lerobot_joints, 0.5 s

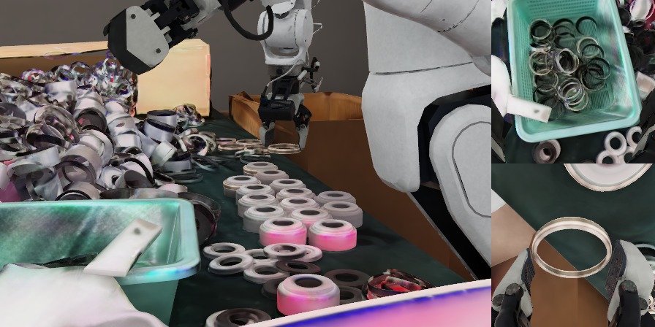R joints -47 -10 -7 -128 -50 9 56, 130 -298 55, 0 -1 -100, 86 -50 0, 70. L joints 87 -76 -113 -116 58 -24 -64, 461 357 282, 80 -20 -57, -23 -97 2, 120. Camera 472 1114 317, -18 -96 -20, -98 18 0
{"right_j1.pos": -46.9, "right_j2.pos": -10.1, "right_j3.pos": -7.2, "right_j4.pos": -128.0, "right_j5.pos": -50.1, "right_j6.pos": 8.8, "right_j7.pos": 55.9, "right_grip.pos": 58, "left_j1.pos": 87.0, "left_j2.pos": -76.0, "left_j3.pos": -112.7, "left_j4.pos": -116.4, "left_j5.pos": 57.8, "left_j6.pos": -24.4, "left_j7.pos": -64.1, "left_grip.pos": 100}

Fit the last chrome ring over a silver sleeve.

{"right_j1.pos": -44.9, "right_j2.pos": -32.7, "right_j3.pos": -2.1, "right_j4.pos": -122.6, "right_j5.pos": -47.6, "right_j6.pos": 16.7, "right_j7.pos": 71.2, "right_grip.pos": 46, "left_j1.pos": 87.0, "left_j2.pos": -76.0, "left_j3.pos": -112.7, "left_j4.pos": -116.4, "left_j5.pos": 57.8, "left_j6.pos": -24.4, "left_j7.pos": -64.1, "left_grip.pos": 100}
